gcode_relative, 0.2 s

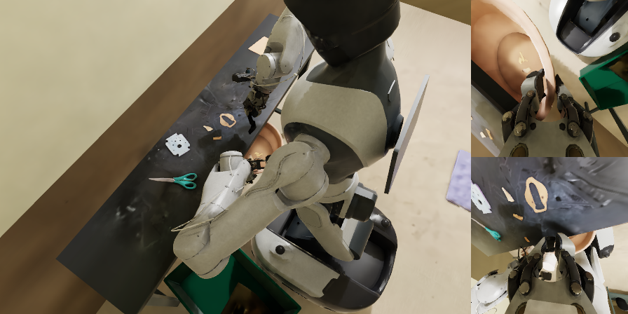R 286 -41 83, 23 22 -95, -47 -83 -31, 16. L 169 106 -61, -12 -48 -87, -56 75 -34, 15. Camera -25 559 996, 25 -40 -88, -85 -53 0

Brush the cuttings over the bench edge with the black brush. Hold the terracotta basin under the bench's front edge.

T1 G91 G1 X0.0 Y0.0 Z0.0 A0.0 B0.0 C0.0 S0.0
T2 G91 G1 X0.0 Y0.0 Z0.0 A0.0 B0.0 C0.0 S0.0
